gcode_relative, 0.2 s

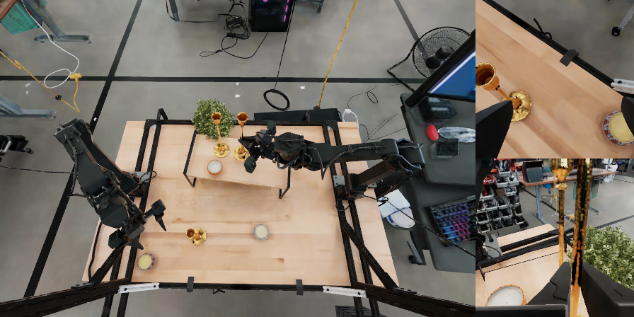R 100 0 308, 48 84 -25, 87 -49 1, 6. L -207 285 211, -53 -45 -72, -65 76 0, 79. Camera -252 7 928, 42 1 -91, 2 -100 0

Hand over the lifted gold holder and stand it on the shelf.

T1 G91 G1 X19.9 Y-5.0 Z-16.8 A0.0 B-0.2 C-3.8 S0.0
T2 G91 G1 X0.0 Y0.0 Z0.0 A0.0 B0.0 C0.0 S79.8
